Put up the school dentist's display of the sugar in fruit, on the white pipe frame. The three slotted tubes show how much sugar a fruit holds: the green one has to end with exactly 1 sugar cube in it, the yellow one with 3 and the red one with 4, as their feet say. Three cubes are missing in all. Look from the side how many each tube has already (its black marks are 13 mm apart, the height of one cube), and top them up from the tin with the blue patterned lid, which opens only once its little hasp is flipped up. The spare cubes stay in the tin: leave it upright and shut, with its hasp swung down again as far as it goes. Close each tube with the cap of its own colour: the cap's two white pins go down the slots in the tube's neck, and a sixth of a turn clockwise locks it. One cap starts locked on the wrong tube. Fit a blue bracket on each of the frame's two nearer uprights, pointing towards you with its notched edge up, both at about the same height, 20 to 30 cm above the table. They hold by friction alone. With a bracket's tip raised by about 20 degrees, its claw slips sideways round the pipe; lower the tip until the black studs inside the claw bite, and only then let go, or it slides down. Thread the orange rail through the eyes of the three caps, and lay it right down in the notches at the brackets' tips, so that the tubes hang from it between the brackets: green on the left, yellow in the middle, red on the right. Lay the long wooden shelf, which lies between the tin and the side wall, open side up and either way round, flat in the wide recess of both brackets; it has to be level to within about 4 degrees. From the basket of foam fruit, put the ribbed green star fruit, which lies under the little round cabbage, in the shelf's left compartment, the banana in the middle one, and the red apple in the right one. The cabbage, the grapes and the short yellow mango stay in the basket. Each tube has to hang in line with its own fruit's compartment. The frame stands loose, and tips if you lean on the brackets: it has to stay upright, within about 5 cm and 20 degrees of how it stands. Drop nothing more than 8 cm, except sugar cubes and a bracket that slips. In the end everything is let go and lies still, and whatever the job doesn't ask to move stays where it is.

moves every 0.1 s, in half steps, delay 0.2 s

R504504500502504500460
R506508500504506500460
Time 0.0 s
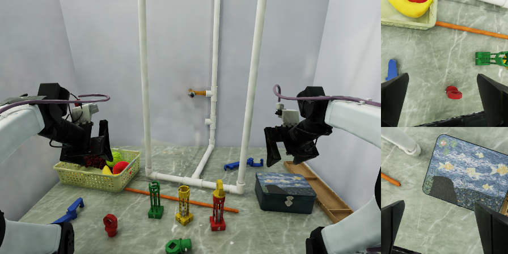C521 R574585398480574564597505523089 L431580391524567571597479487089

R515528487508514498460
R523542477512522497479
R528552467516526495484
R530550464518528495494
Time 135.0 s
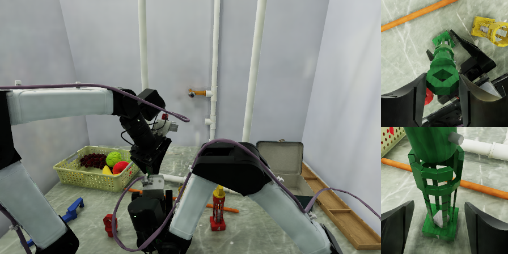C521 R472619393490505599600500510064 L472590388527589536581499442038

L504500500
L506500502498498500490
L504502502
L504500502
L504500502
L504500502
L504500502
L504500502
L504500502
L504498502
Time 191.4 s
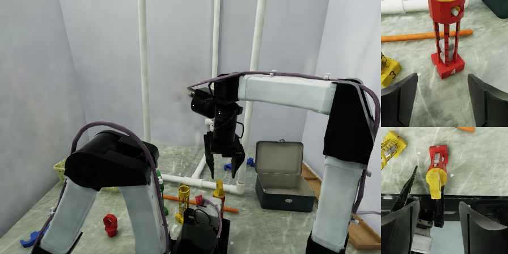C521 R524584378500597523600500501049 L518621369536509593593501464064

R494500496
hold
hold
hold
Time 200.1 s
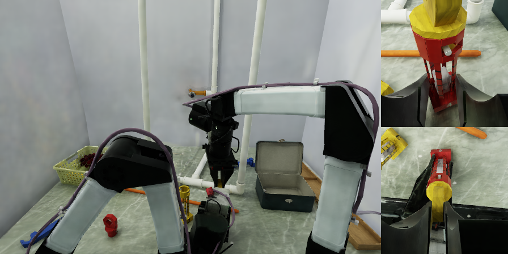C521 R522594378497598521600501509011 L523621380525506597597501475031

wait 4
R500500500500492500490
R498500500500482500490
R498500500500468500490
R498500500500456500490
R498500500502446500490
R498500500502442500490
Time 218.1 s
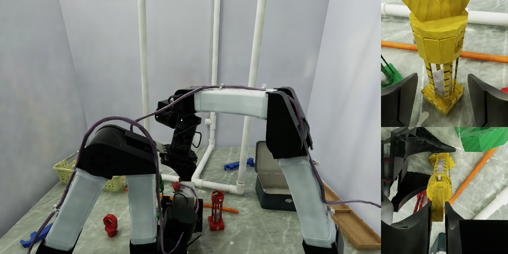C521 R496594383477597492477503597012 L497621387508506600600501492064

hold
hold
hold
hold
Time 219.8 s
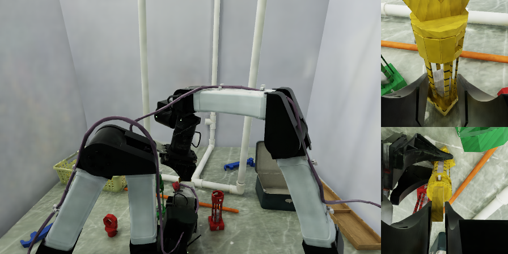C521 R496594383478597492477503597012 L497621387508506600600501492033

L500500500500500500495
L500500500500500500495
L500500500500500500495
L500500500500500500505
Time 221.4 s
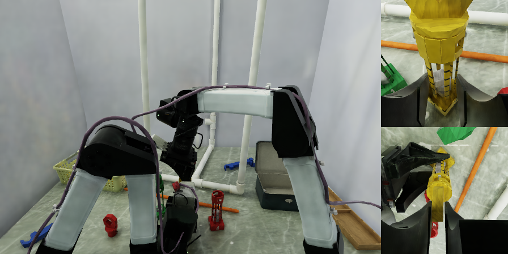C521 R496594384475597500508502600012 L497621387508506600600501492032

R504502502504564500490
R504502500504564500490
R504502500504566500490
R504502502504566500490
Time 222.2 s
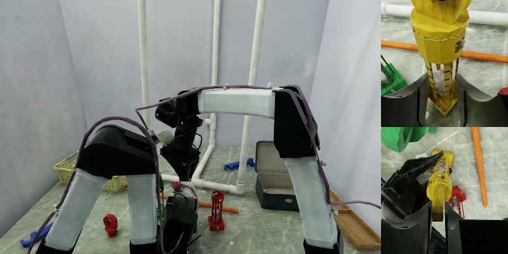C521 R496594384479597513560503580012 L497621387508506600600501492032

R506502500504560500490
R506502500504556500490
R506502500504540500490
R506502502504528498490
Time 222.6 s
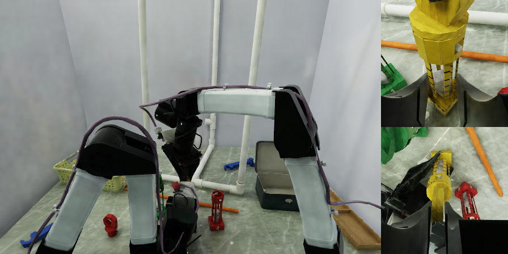C521 R496594384483597517579503562012 L497621387508506600600501492032

R506502502504520498490
R506502502504514498490
R506502502504512498490
R504502502504510498490
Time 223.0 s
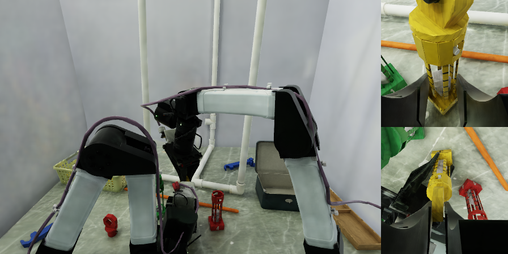C521 R497594384484597519583503556012 L497621387508506599600501492032

R504502502504510498490
R506502502504510498490
R506502502504510498527 L498500500500500500533
R506502502504508498527 L500500500500500500533
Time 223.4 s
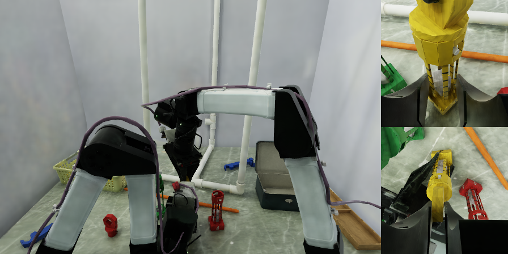C521 R497594384484597519583503555012 L497621387508506599600501492032

R504502502504508498524 L498500500500500500526
R504498504506504500500
R502494504506502500500
R500492504
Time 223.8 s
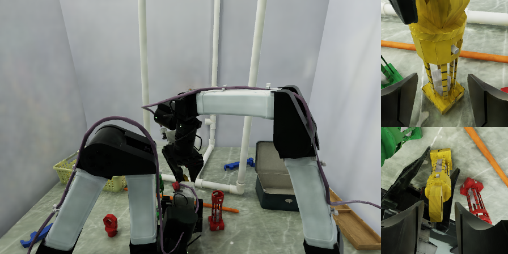C521 R497596383487597519586502552037 L497621387508506599600501492064

R496488504
R496488504
R496488502
R500486500
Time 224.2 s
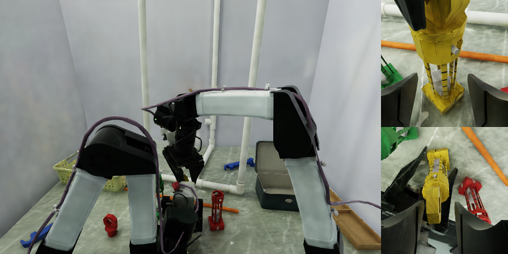C521 R498596383488597520586500551037 L497621387508506599600501492064

R502484498500498502500
R508466494500500500500
R511448489
R516426491502506502500
R520416491504510504500 L500500500500500502500
R547426486506518508500 L498494498
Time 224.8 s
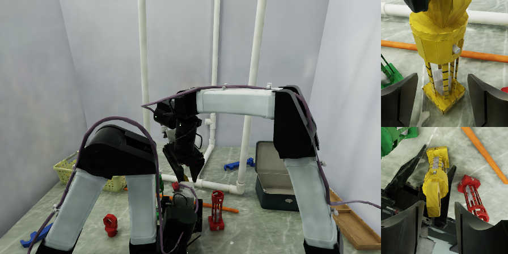C521 R498592383488597521586500551037 L497621387508506599600501492064

R573436480509522512500 L498490496
R575452480509520512500 L498490496
R579466484509520512500 L495492488498502504500
R578486494509520512500 L491500480498504506500
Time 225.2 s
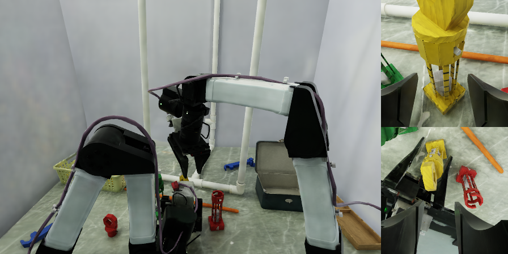C521 R505582379486596525589502545037 L497620387508506600600499492064

R586506492506520508500 L489504473496506506500
R588510492506520508500 L490506468496508504500
R584508494510520509500 L490508468496508504500
R582512496510520509500 L490508468496508504500
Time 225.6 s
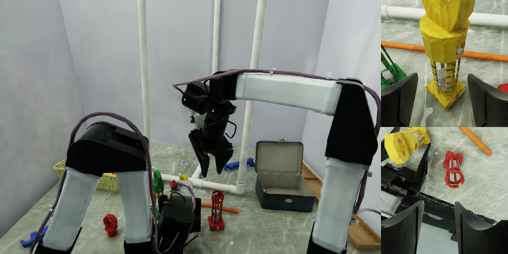C521 R519582376486595528593503537037 L496619384511507599599500489064

R556510501508516508500 L491510476498504506500
R554516507506518506500 L491508476498504504500
R559522511506520504500 L491506474498504504500
R576534508504524502500 L488506469498506504500
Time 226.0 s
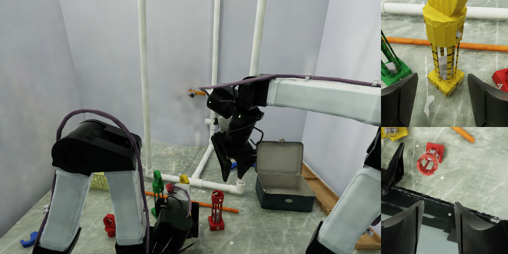C521 R530583374485593533595505530037 L495619380515508599599501485064

R558522507506518502500 L491504476
R557520515506518502500 L491504484498502504500
R559526523506518500500 L491506488498502504500
R577538528504524498500 L493502488
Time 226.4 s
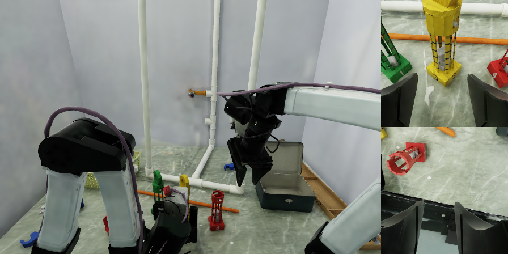C521 R540587373488593536598505519037 L495619376519509598598500481064

R557528521504514498500 L495502488
R553524527506512496500 L496506492
R556524535506512496500 L494506496
R572534543504518494500 L494506498
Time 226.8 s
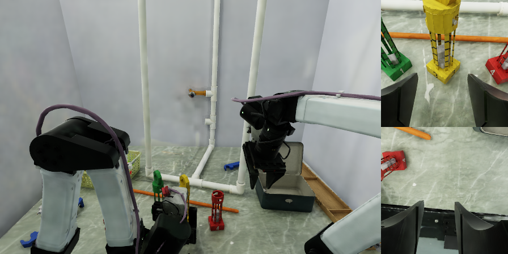C521 R551591376494592538600504506037 L495618375520509597598499480064

R558526535504514494500 L496504498
R554522537504512494500 L496504498
R556522543504512492500 L496502498
R573530550502518490500
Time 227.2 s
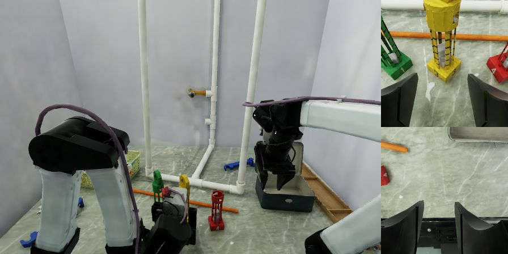C521 R561595380501592539600501495037 L495619375520510598598501480064

R558528541500514492500
R556530541500512490500
R560530545500512490500
R575534552499518488500
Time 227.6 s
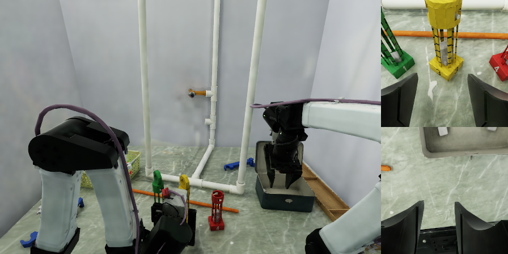C521 R570598386508592539599498484037 L494619375519510598598502481064

R562530541500514490500
R558528541500512490500
R556524541500512492500
R560526543498514492500
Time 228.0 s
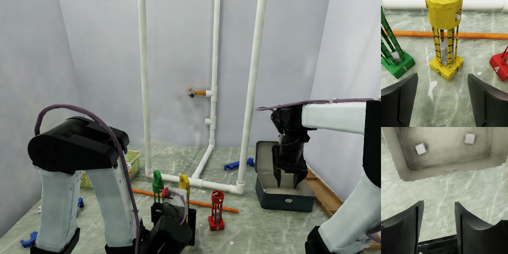C521 R579601391516592537596494474037 L494619375519510598598502481064

R556522539498512492500
R546512540502508492500
R540502538504506494500
R536500538504506494500
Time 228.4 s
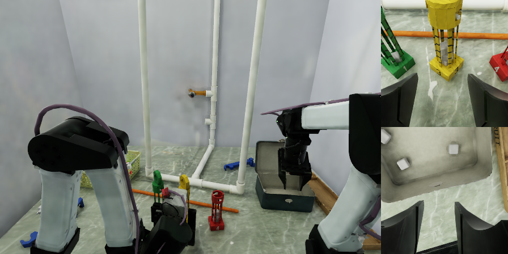C521 R587607394521593531594490467037 L494619375519510598598502481064

R532500532504506496500
R527500529504504496500
R525500525502504496500
R527500525
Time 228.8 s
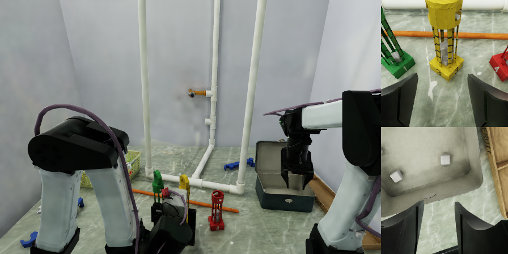C521 R590607397524592530592488463037 L494619375519510598598502481064

R527502527500504496500
R523502523
R517498519
R513496515
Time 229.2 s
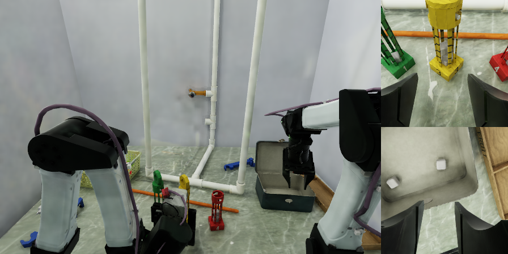C521 R592608399525592529591487461037 L494619375519510598598502481064

R513494515
R513494515
R513494515
R511496513
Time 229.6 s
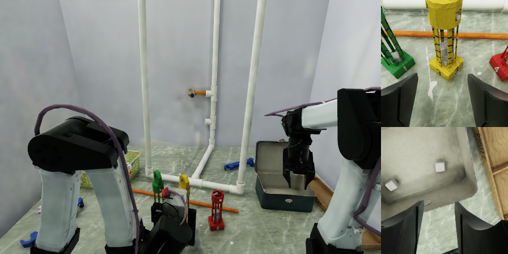C521 R593608399526592529591487461037 L494619375519510598598502481064

R506500508
R502502504
hold
hold
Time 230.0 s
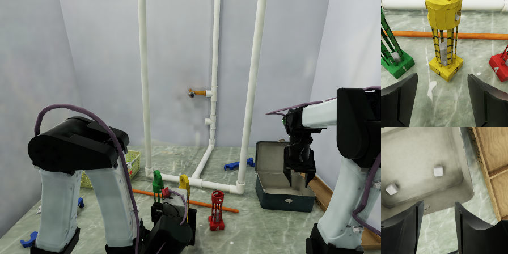C521 R594608401526592530591486461037 L494619375519510598598502481064

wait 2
R502508500500500500492
R506518502500500500492
R510542507500500500494
R510562507
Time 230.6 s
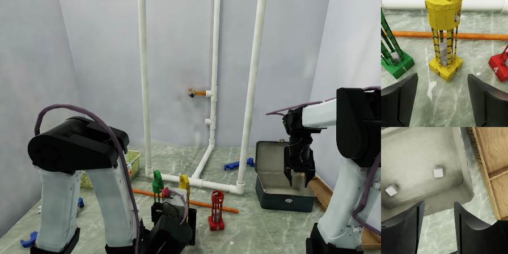C521 R594608401526592530591486461033 L494619375519510598598501481064

R506562500
R504560498
R502550502
R502548502
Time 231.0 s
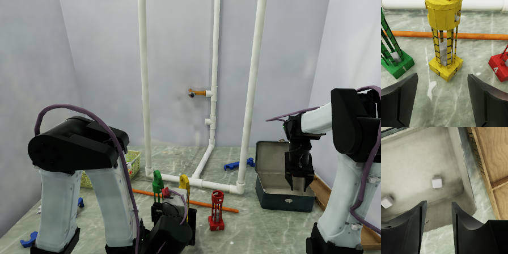C521 R596615403527592530591486461030 L494619375519510598598501481064

R500544498
R500538496
R498534494
R498534492
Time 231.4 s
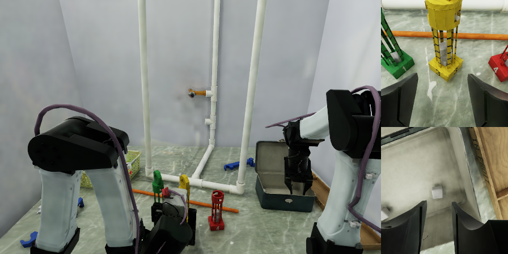C521 R597620405527591531591486461030 L494619375519510598598501481064

R498536490
R497530488
R495528488
R495528486
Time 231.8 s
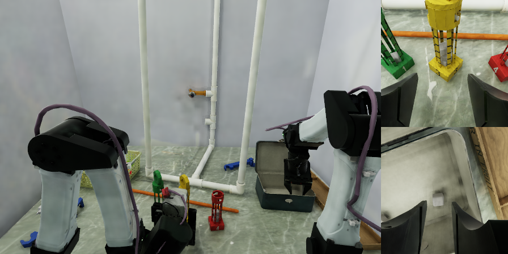C521 R598622406528591531591486461030 L494619375519510598598501481064

R493526486
R493524484496498504500
R493520484496498504500
R493518482496500504500
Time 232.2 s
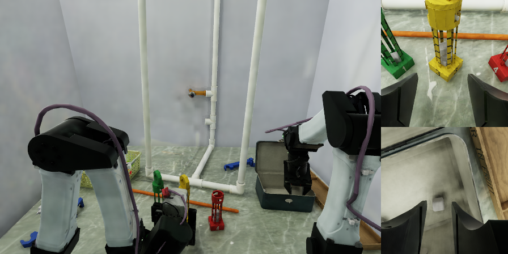C521 R598624406528591532591486461030 L494619375519510598598501481064

R491516482494500504500
R491516482494500504500
R491514484494500504500
R491510488
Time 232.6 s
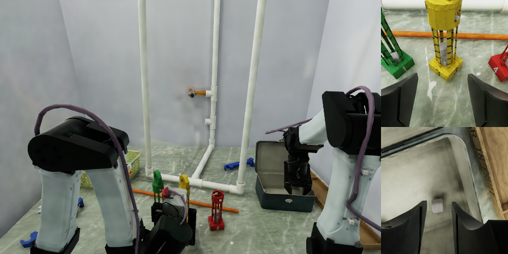C521 R598625406528591531591486461030 L494619375519510598598501481064

R494506492
R494504496
R496502496
R498502496
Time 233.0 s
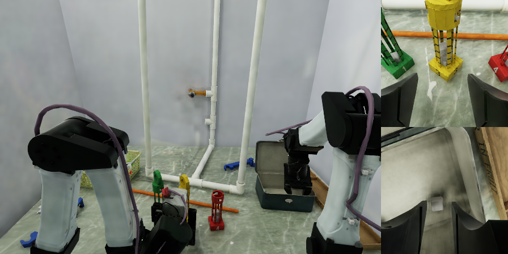C521 R598626404527591530591486461030 L494619375519510598598501481064

hold
hold
R500500498500500500470
R500500498500500500470
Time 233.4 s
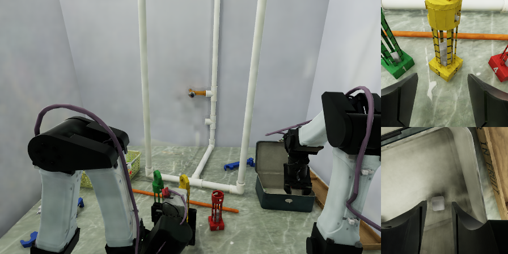C521 R598626404526592530591487461030 L494619375519510598598501481064

R500500498500500500482
R500500498500500500485
R500500498500500500485
R500500500500500500485
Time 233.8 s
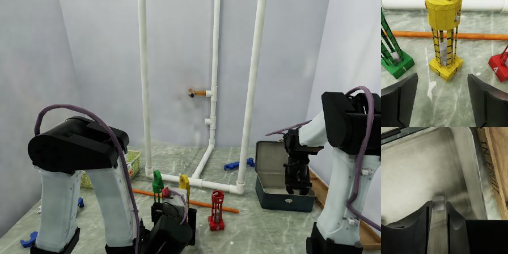C521 R597626404526592530591486461016 L494619375519510598598501481064

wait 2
R500500498
R500500496
R498494490496500500490
R497490484494500500490
R495464476492500500490
R492440468488500501490
R489404473492500500490
R490374491
R490364500508494500490
R486368501510488500490
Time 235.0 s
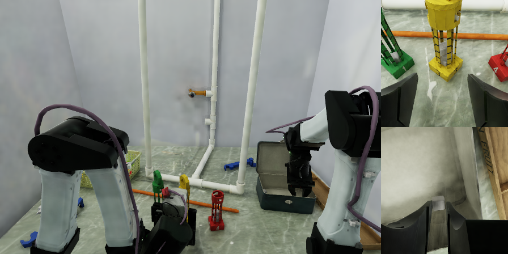C521 R597619399525594523591485462016 L494619375519510598598501481064

R469400478508474500490
R452426458508460498490
R435450443508456498490
R429468433506458498490
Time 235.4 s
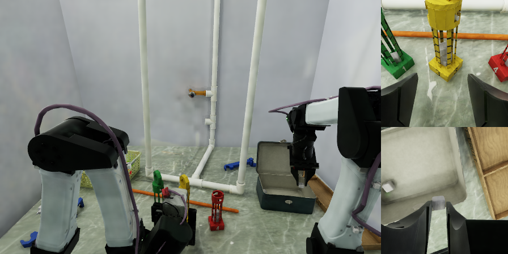C521 R595605399524593529593487465016 L494619375519510598598501481064

R431482435502462498490
R429486443502464498490
R425484450502464500490
R428482453504466500490
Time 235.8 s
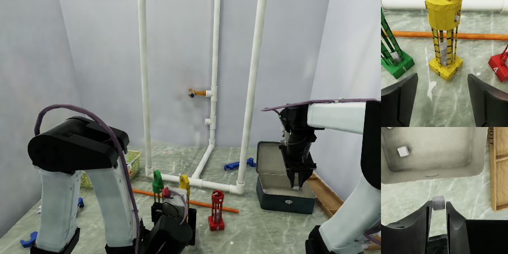C521 R582600388517592536598487486016 L494619375519510598598501481064

R424480460504468500490
R422480464504470500490
R426480470504472500490
R429476475506472498490
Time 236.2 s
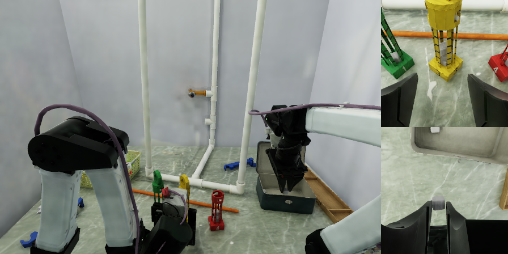C521 R571598382509591539599488505016 L494619375519510598598501481064

R429468481508472498490
R431464489510474500490
R426454498510472502490
R422454504510472500490
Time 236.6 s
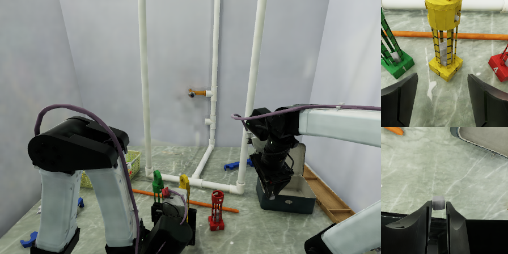C521 R557598375500592539596488527016 L494619375519510598598501481064

R428458506508474500490
R424458508508470500490
R422456510508468500490
R428456510508470500490
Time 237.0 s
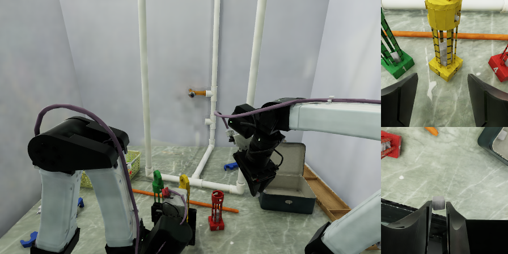C521 R545594373494592538590489542016 L494619375519510598598501481064

R421458514506466500490
R421458518506462500490
R427460518506464500490
R425470520506458502490
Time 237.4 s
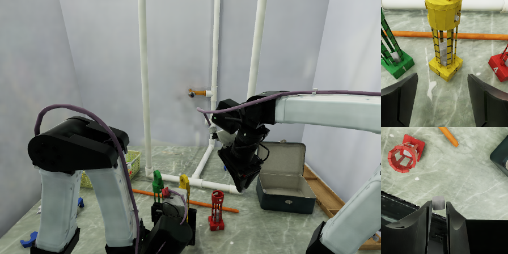C521 R534590374489592537583488555016 L494619375519510598598501481064

R431476521504458502490
R439478521504462504490
R447490523506470506490
R457500518508476510490
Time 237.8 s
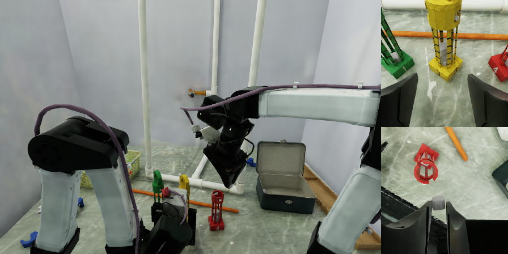C521 R527589376486593534574487566016 L494619375519510598598501481064

R465500516510482509490
R471508513508488508490
R478510509506490506490
R480508509506492506490
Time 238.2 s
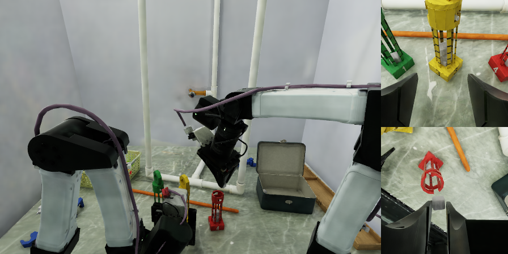C521 R523591378482593533568487572016 L494619375519510598598501481064

R480510507506494506490
R480502509506494506490
R482502507506494506490
R484502505504494506490
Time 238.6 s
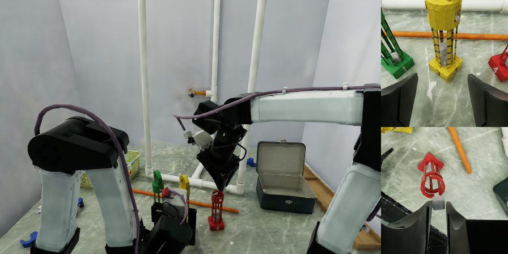C521 R523594378483593533567487573015 L494619375519510598598501481064

R486504505504494504490
R486498505504494504490
R484492507506494506490
R482490507506494506490
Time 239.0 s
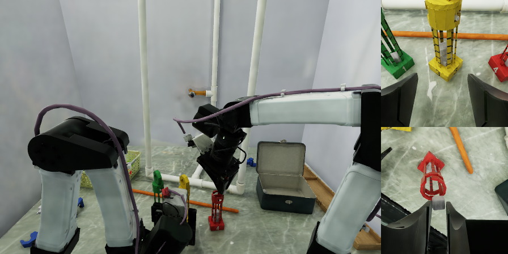C521 R524596377483593532567487573015 L494619375519510598598501481064

R484492507506494506490
R484490507506494506490
R486490507506494506490
R490492504504496504490
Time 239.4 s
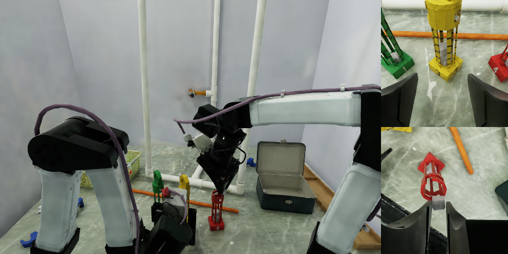C521 R523596378482593533567487573015 L494619375519510598598501481064

R494494502
R496494500
R498494500
R500494500
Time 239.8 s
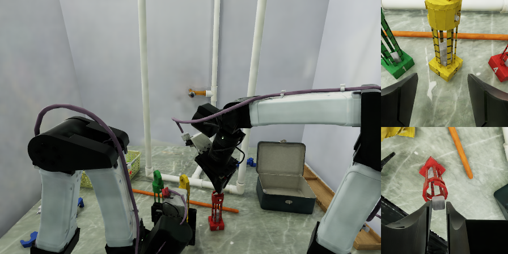C521 R522595378480592534565486574015 L494619375519510598598501481064

R500494502
R500494502
R500496502
R500496502
R500496502
R500496502
R500496502
R500496500
R500496500
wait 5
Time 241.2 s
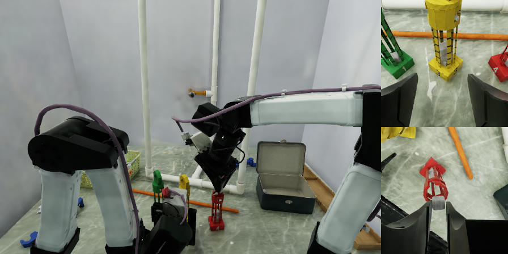C521 R521595378480592534565486575015 L494619375519510598598501481064

hold
R498504498
R496506496
R496506496
R496506498
R496506498
R498506498
R498506498
R498506498
R498506498
R498506500
R500506500
R500506502
R500506500
R500506500
R502506500
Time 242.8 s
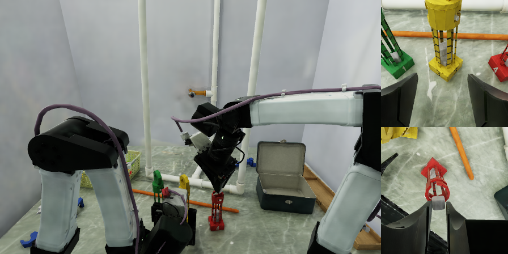C521 R521595378479592534565487575015 L494619375519510598598501481064

R502506500
R502506500
R504506500
R504506500
R504506500
R502504500
hold
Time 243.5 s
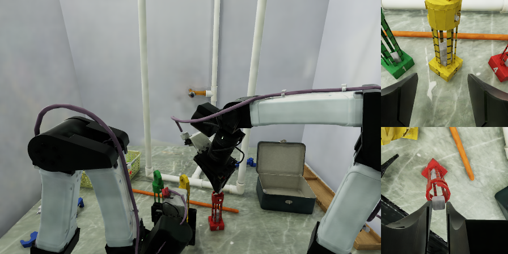C521 R521595378479592534565487575015 L494619375519510598598501481064

hold
hold
hold
R500500500500500500519
